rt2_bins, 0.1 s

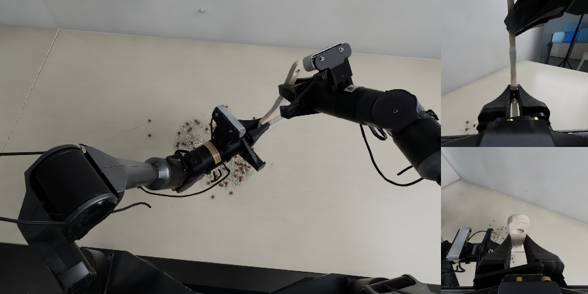R 361 -91 288, 58 59 -56, 63 -76 -15, 23. L 331 -50 182, 65 -75 -14, -75 -66 0, 11. Camera -24 17 790, 43 3 -90, 9 -100 1

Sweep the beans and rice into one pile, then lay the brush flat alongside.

0 128 128 129 127 126 128 255 128 128 128 128 128 128 162
